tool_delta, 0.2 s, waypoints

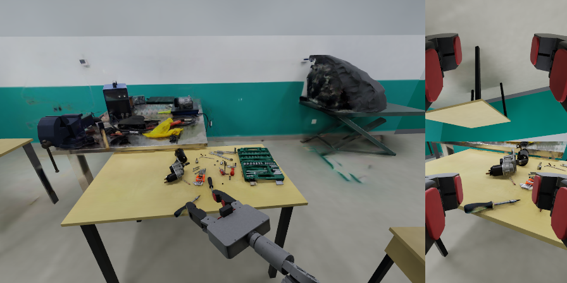R -43 569 585, -53 28 80, 83 0 55, 106. L -884 480 429, -53 84 7, -34 -13 -93, 106. Base. Head 0 26. Camera 712, 0 44 90, 100 1 0

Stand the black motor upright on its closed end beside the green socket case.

R501499500500500500500 L602447490514530522500
